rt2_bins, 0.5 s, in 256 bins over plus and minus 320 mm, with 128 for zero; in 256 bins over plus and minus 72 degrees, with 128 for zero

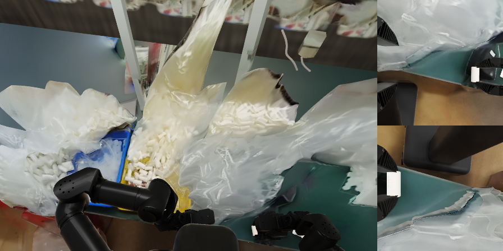R 202 -242 73, -3 40 -92, 100 9 1, 32. L 205 -27 112, 6 -52 -85, -99 -10 -1, 55. Camera 22 35 1252, 49 1 -87, 2 -100 0

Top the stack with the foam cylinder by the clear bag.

0 137 56 133 125 128 89 170 128 128 128 128 128 128 105
